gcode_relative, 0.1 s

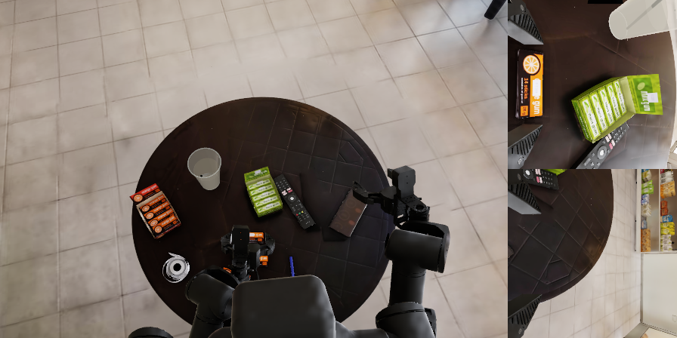R 479 -348 175, 78 20 -59, 24 -97 -2, 108. L 379 35 18, 66 -9 -74, -13 -99 0, 108. Camera 32 24 1210, 44 -2 -90, -9 -100 -2

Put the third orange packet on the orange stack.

T2 G91 G1 X0.5 Y-0.2 Z1.7 A0.0 B-0.2 C0.0 S107.5
